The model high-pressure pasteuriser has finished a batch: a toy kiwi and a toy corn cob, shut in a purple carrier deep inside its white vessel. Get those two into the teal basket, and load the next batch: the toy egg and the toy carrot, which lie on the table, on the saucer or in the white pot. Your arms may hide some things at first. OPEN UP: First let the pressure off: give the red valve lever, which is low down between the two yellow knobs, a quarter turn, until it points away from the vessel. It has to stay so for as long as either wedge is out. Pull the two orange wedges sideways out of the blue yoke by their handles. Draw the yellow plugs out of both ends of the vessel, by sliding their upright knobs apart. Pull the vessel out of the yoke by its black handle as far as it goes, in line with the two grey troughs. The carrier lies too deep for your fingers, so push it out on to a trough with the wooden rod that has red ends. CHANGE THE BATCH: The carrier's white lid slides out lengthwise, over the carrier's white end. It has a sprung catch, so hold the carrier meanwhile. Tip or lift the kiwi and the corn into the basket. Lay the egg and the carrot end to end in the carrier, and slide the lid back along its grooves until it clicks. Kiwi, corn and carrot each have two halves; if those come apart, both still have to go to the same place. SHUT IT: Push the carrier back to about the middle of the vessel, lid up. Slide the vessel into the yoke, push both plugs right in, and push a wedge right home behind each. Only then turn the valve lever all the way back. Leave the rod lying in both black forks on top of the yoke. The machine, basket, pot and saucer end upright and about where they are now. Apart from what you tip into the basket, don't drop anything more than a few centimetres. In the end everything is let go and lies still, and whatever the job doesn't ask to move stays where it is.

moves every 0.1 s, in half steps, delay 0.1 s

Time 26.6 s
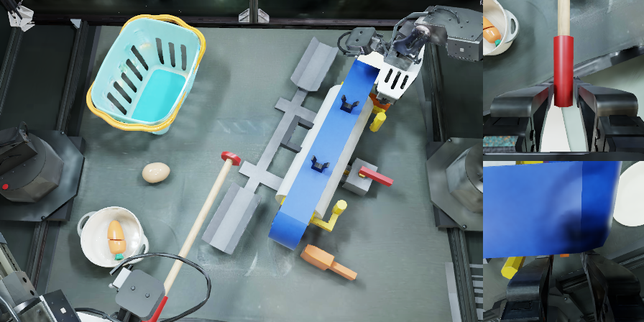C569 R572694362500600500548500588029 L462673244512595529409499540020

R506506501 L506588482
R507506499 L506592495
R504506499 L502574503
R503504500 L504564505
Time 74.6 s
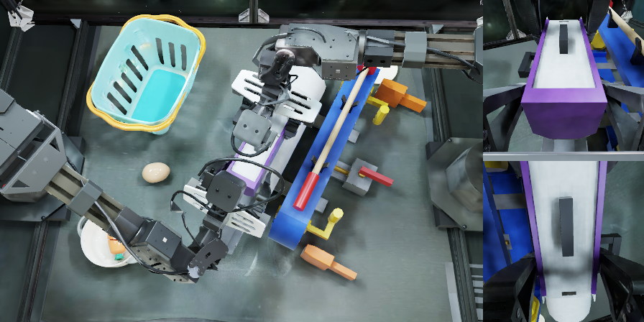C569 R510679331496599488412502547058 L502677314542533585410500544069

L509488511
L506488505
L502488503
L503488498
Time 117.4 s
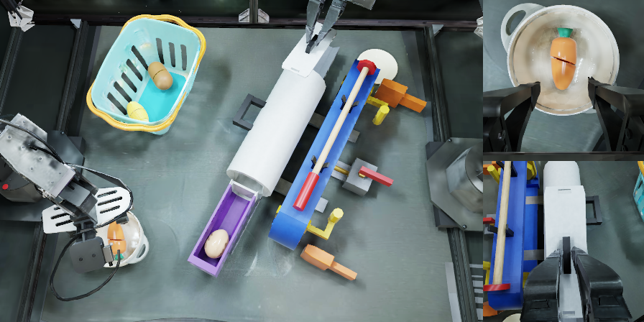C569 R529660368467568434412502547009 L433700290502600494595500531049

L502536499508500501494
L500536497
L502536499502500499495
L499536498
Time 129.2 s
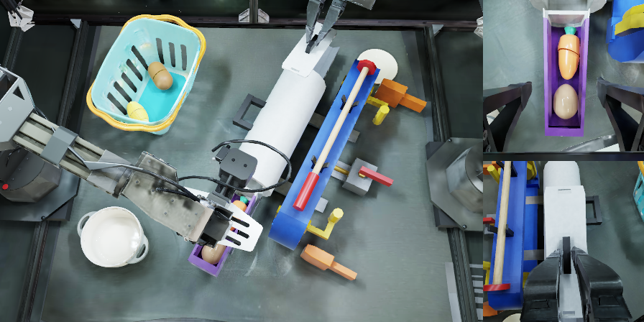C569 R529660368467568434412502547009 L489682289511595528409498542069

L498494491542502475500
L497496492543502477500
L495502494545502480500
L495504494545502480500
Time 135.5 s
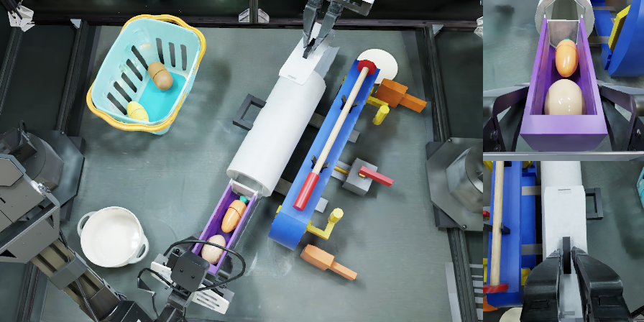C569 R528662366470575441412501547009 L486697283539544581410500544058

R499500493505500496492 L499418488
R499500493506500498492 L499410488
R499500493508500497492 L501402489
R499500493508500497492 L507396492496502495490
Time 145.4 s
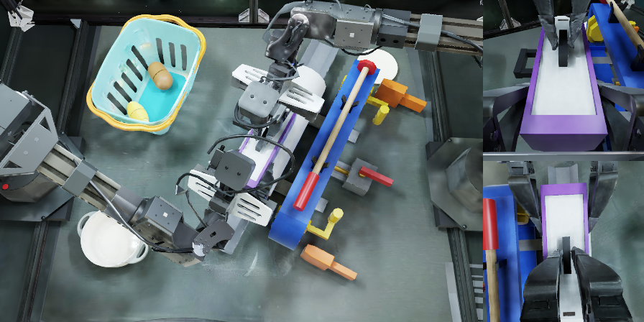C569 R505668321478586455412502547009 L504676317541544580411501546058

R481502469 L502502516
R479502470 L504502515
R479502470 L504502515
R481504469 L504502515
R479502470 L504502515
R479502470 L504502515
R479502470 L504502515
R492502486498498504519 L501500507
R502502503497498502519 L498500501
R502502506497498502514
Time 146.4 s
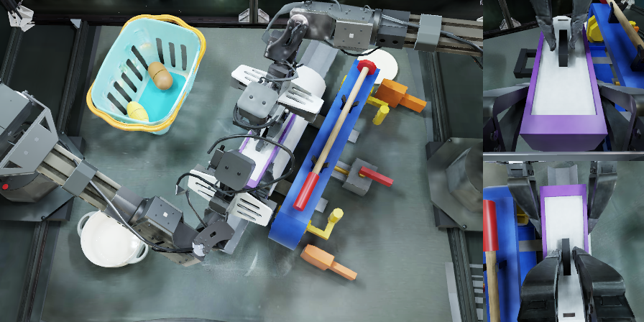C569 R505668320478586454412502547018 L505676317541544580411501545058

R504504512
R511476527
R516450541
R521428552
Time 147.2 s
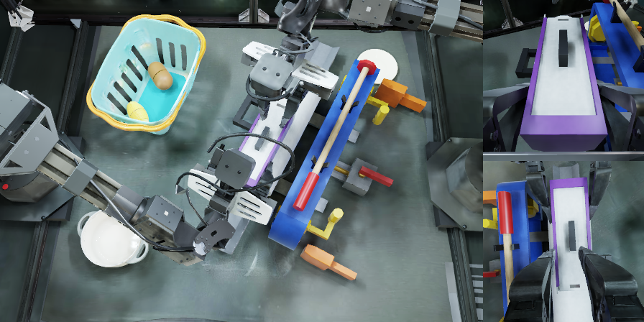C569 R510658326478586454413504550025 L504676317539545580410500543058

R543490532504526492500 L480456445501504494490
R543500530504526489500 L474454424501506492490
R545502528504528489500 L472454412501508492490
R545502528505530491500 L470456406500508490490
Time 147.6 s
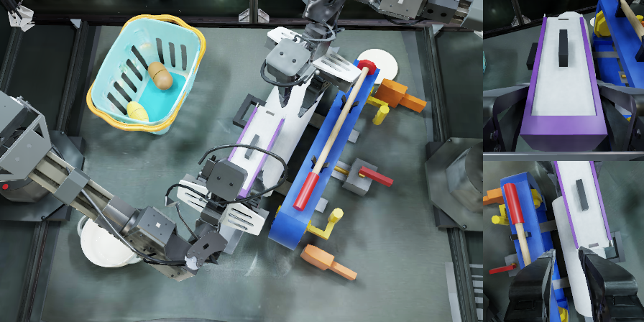C569 R518656330476588459422508562025 L499674311536546581409497542058

R547504532505530491500 L467460412498506491490
R549504530504530489500 L465462413498504491490
R547504532504530489500 L464466411499506493490
R547504532506530488500 L463472410502506493490
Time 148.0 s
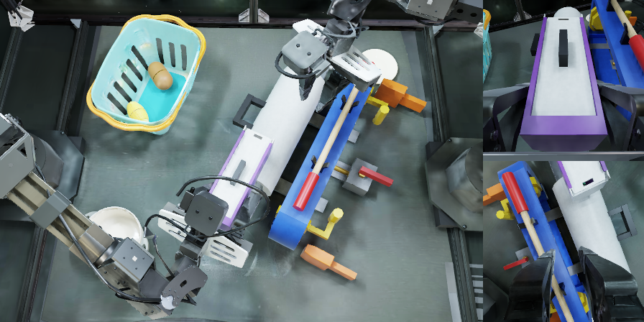C569 R526656333475591466435511575025 L493671298537546581410499543058

R546504530506530488500 L464476411501506494490
R553506532506532488500 L465492413501504494490
R557508534505536486500 L465504416501504494490
R546508530504530489500 L474506434501504494490
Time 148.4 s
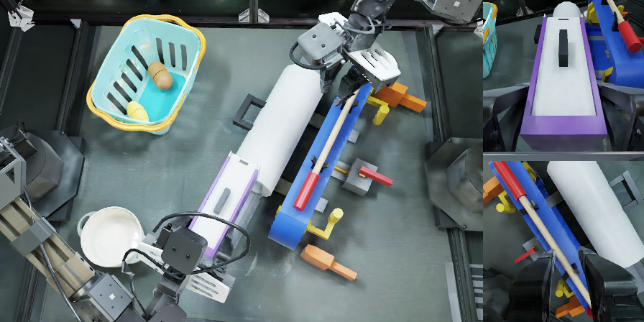C569 R536656338476593473453512587025 L486671284538546580410499543058

R542508528504528489500 L486526463501506494490
R544508527504526489500 L500546487501504494490
R546506530504528489500 L504562499502504496490
R550506532505530486500 L503570508503504498490
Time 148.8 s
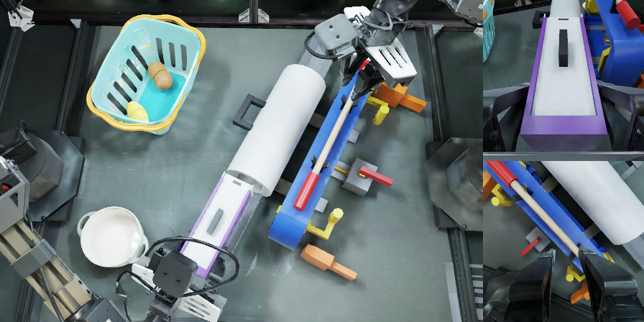C569 R542656340477595478465513593025 L484678279539546580410501543058

R553508532503532485500 L504572512503504498490
R549508528505530486500 L506564511503504498490
R556508533505534486500 L509546511505504496490
R564508537505538484500 L510532510505506496490
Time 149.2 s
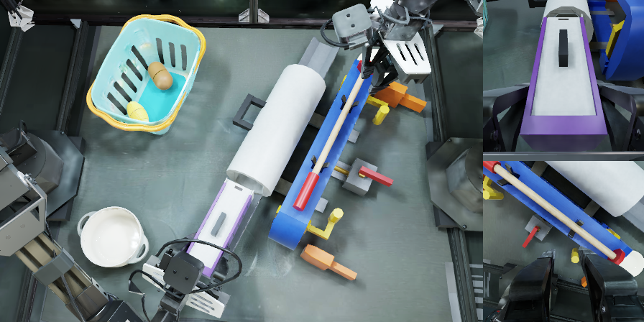C569 R551656344480597484484512598025 L485692282538546580410501543058

R571512539505544481500 L512524509502506496490
R572514538505544481500 L510522510502504496490
R566526540505544481500 L508510507503504498490
R565536541505544481500 L502502503
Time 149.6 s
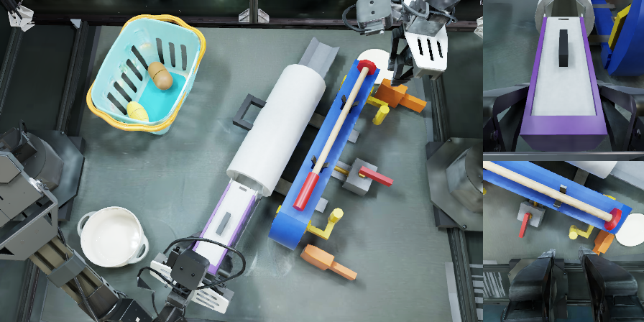C569 R563657349485599492509510599025 L486697283539546580410501544058

R555558541505540481500
R543572540504536482500
R531568534503530485500
R523572533503526488500
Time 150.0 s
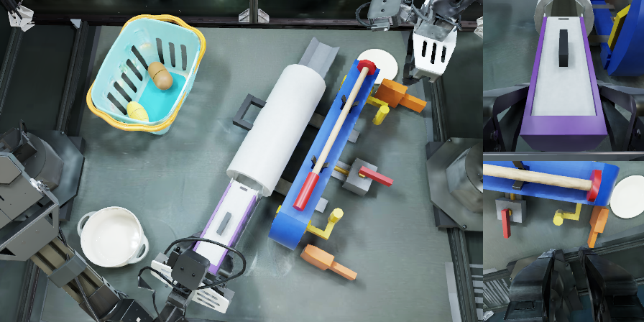C569 R572665355493600497533505594025 L487698283540545580410501544058

R519580531503522488500
R516586531501520489500
R511566524500516490500
R508558519499510493500
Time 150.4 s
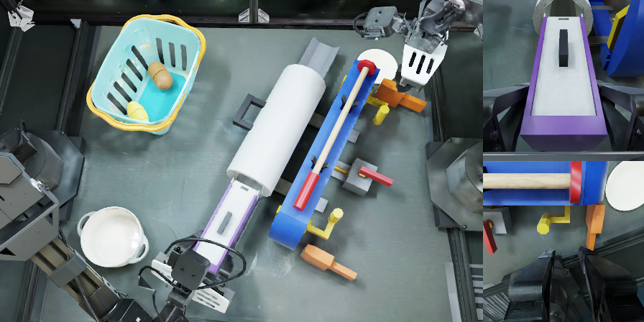C569 R575677358497600499544502590025 L487698284541545580411501545058

R504552515501504494500
R503552513501502494500
R503544513
R503538510
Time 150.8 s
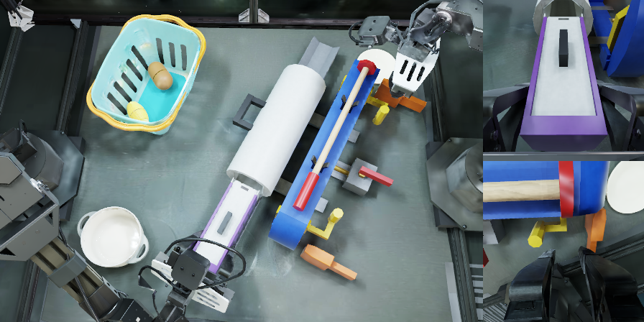C569 R575684360498600499546501589025 L487698284541544580411501545058

R505534509
R505528509
R505528509
R505528509
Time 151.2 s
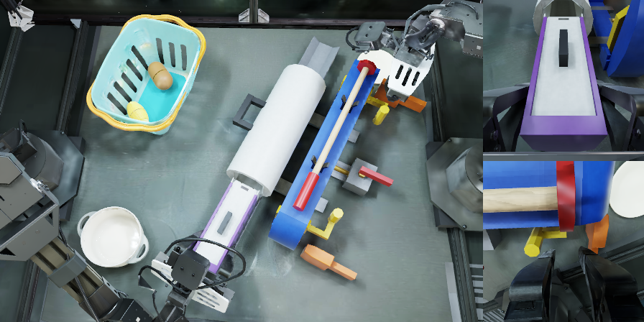C569 R574688360498600500547501589025 L487698284541544580411501545058

R505528509498502494500
R505522509
R506516508
R508512507
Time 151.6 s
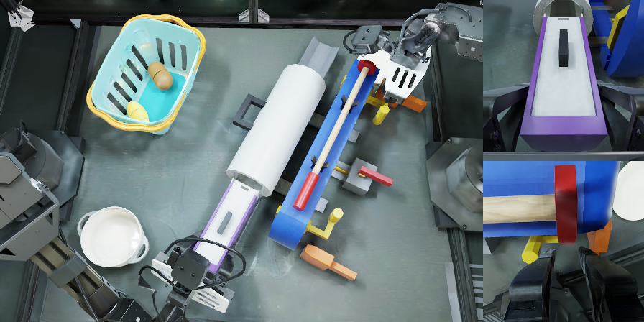C569 R574691360498600499547501588025 L487698284541544580411501545058

R506510508
R508510507
R508512507
R505508506
R504504505
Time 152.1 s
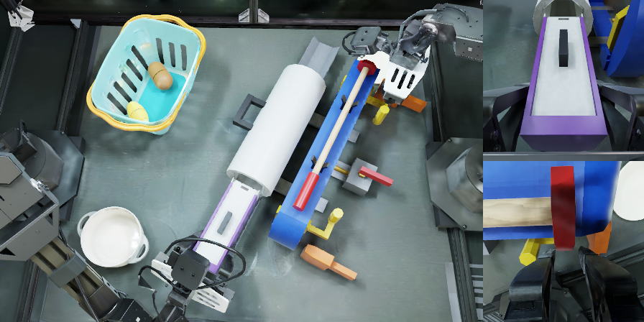C569 R574692361500600499547501589025 L487698284541544580411501545058

hold
hold
hold
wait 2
L500498500499500498514
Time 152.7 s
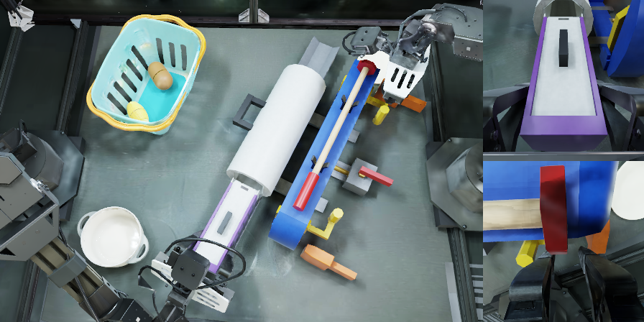C569 R575692361500600499547501588025 L487698284541544580411501545058

L500498500500500500513
L500498500500500500511
L502496499
L489496473494502502500
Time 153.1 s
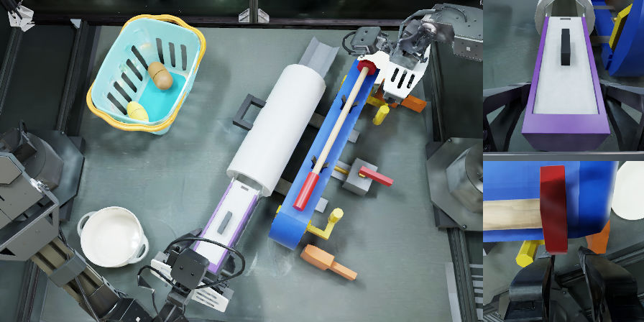C569 R575692361501600499547501588025 L486698284540545580410501544069

L477494447488502504500
L467492422484502505500
L464486411482502506500
L464484414481502508500
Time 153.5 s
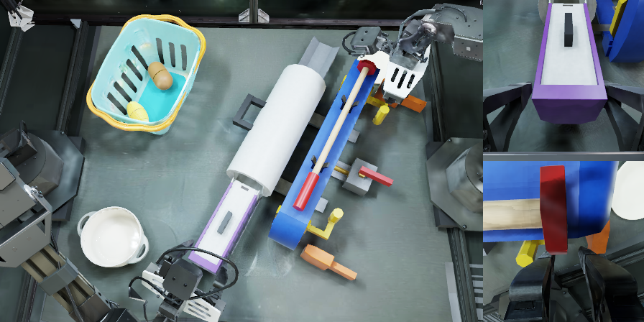C569 R575692361501600499547501588025 L482699277538550578410500544069

L467484415481502508500
L477486442485502504480
L491488466490502500480
L502488486494500499488
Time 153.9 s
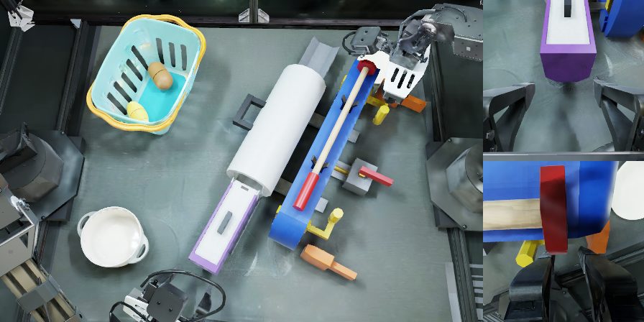C569 R575692361501600499547501588025 L476698266536558573410500544057

L507488489
L507488489
L507488492
L504490495
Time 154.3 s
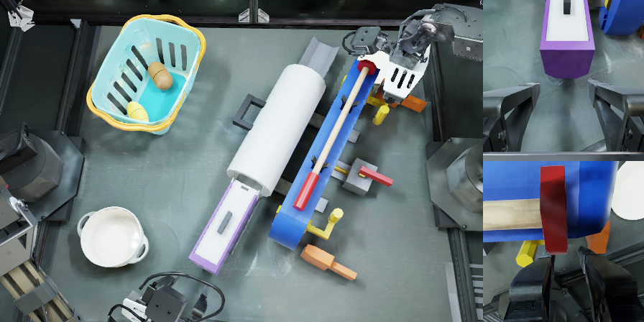C569 R575692361501600499547501588025 L476698265536559573410500544050

L503494498499500498479
L503496498499500498479
L502498499499500498488
hold
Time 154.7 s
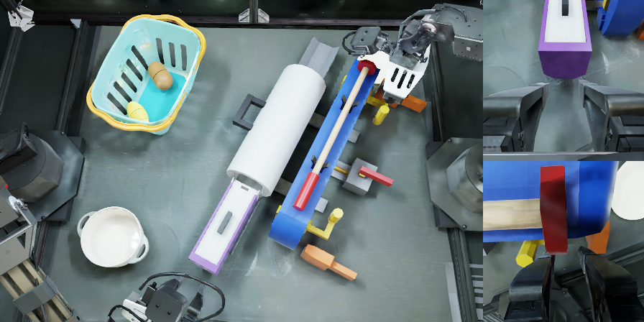C569 R575692361501600499547501588025 L476697264536559572410501544031

hold
hold
hold
L499500498500500500479
L500500500500500500480
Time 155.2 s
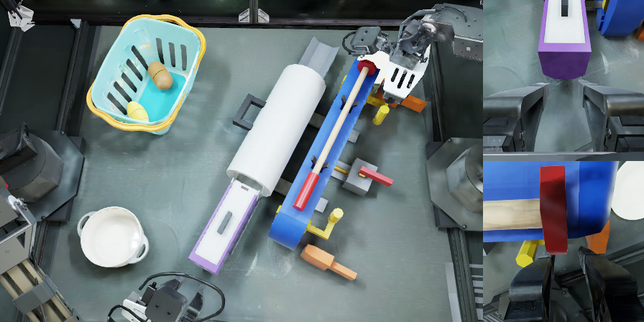C569 R575692361501600499547501588025 L476697264536559572410501544026

L500500500500500500489
hold
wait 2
L512504521
L523512546
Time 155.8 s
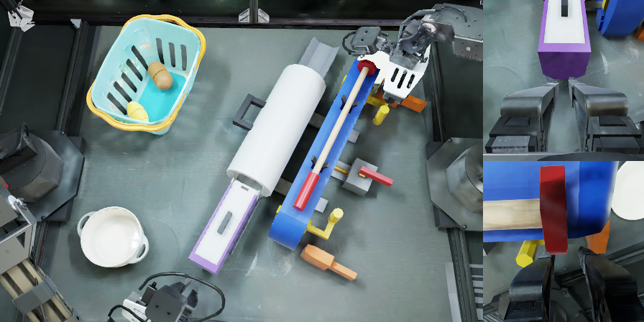C569 R575692361501600499547501588025 L476696264537559572411501545010

L534516570503500500491
L537518580504498502491
L537514583506498501500
L538510587509498498500
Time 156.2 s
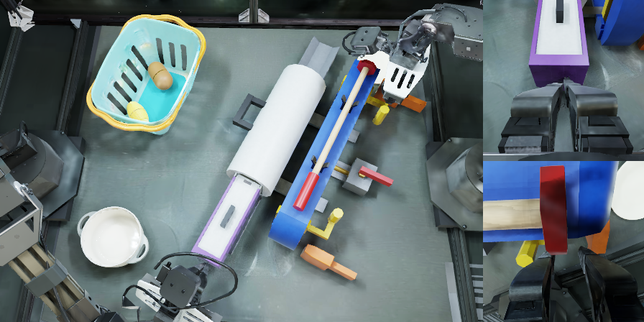C569 R575692361501600499547501588025 L482698273538559571411502546000

L528506572507498499500
L527506570509498498500
L529506574509498498500
L525508564507498499500
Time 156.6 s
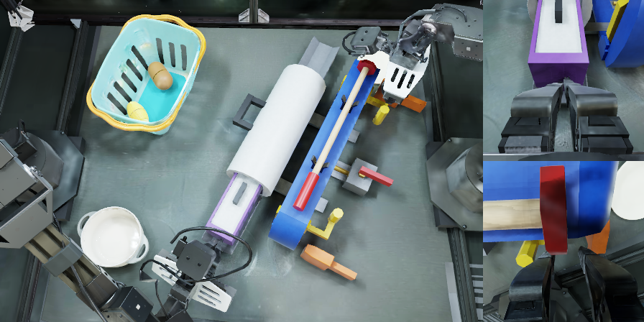C569 R575692361501600499547501588025 L488698284539555573411502546000

L528508572507498499500
L529508576509498498500
L523506566506498498500
L525506572507496499500
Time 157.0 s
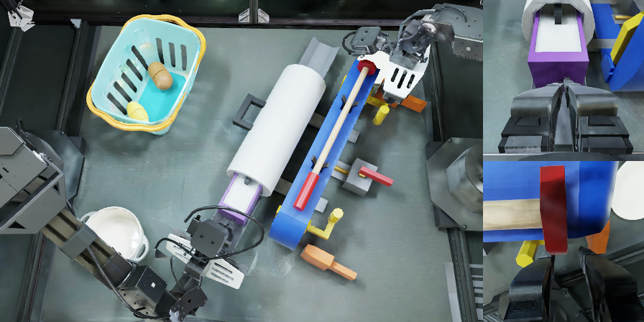C569 R575692361501600499547501588025 L493699294540552575411502546000

L528508575509498498500
L523508566507498499500
L523510568507498499500
L523510566508498501500
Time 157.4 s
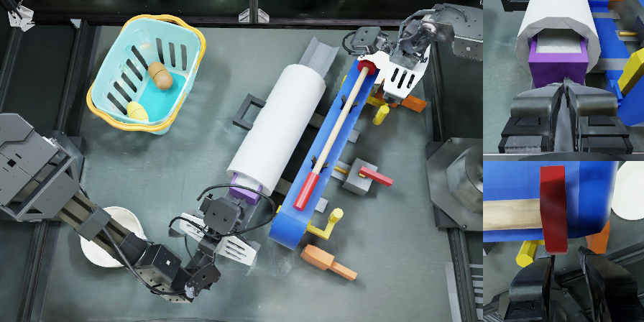C569 R575692361501600499547501588025 L499698304541549577411503546000

L522510564508498501500
L511514550507498502500
L506518541507498502500
L505520536505498504500
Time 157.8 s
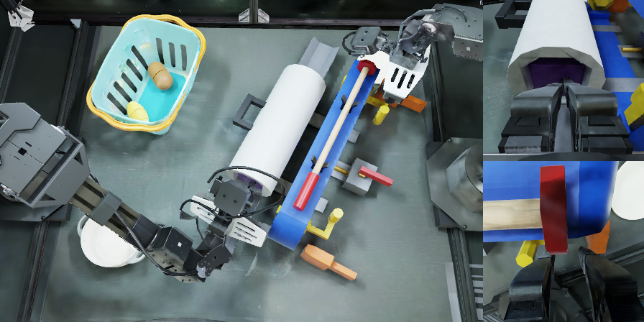C569 R575692361501600499547501588025 L503697312542546578411504546000

L505520536505498504500
L501522537506498505500
L501524537506498505500
L499524541505496506500
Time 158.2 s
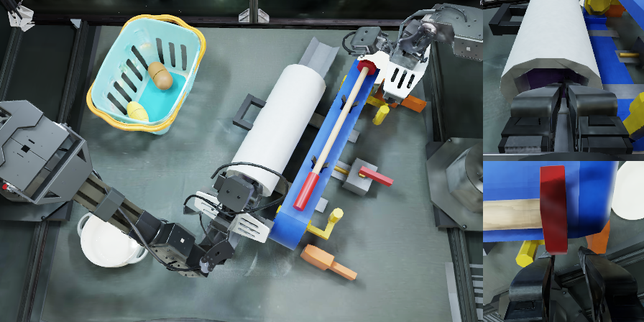C569 R575692361501600499547501588025 L506696313544544578412504547000

L500524546505494506500
L498526552505492506500
L496528556505490506500
L495526555505490506500
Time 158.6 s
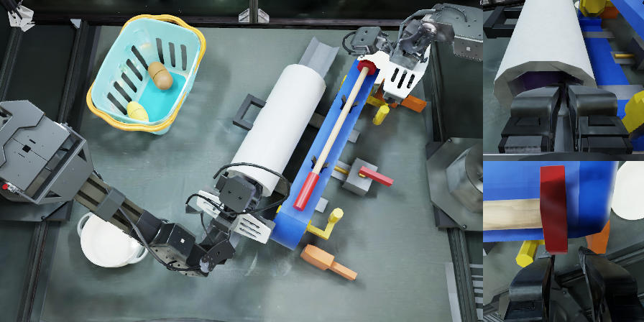C569 R575692361501600499547501588025 L507696313547543577413505550000

L491528557505488506500
L493528556503488508500
L490528556503488508500
L490528556502488506500
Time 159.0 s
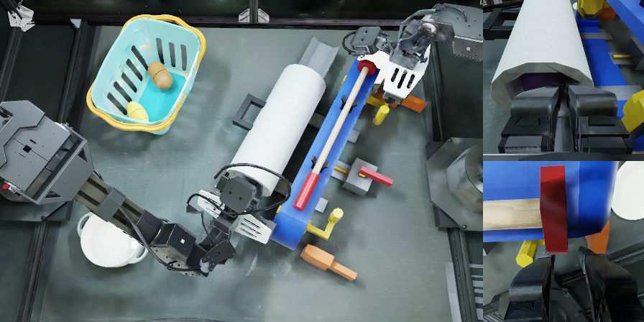C569 R575692361501600499547501588025 L507696313547542577414505550000

L489530557503488508500
L489528557503488508500
L490528556503488508500
L481528538505494506500
L472528519506498505500
L464526500508504504500
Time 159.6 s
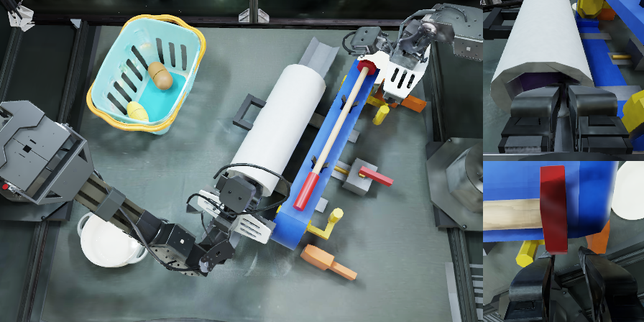C569 R575692361501600499547501588025 L507696313548542577414505551000

L459524483509508505500
L471516479505508504500
L484510482505506504500
L489508496
